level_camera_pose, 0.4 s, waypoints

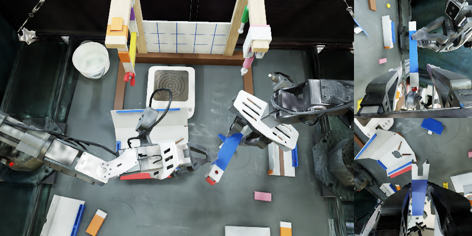R 133 600 181, -37 93 1, 80 32 -51, 26. L 63 580 128, 89 38 23, 39 -92 0, 48. Camera 836, 0 93 36, 100 0 0
R533650295463593501580532449026 L516645282589538523539408500048

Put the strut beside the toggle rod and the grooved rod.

R533650295463593501580532449012 L527649285591537521538408496048
